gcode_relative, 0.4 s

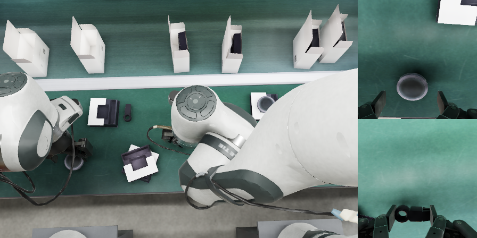R 294 -20 45, 2 1 -100, -14 -99 -1, 56. L 260 312 41, -23 0 -97, 0 -100 0, 81. Camera 120 11 852, 29 -1 -96, -3 -100 0

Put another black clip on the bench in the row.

T1 G91 G1 X53.1 Y9.2 Z1.6 A-0.4 B0.2 C45.8 S36.6
T2 G91 G1 X0.4 Y-0.3 Z0.0 A0.0 B0.0 C0.0 S82.0
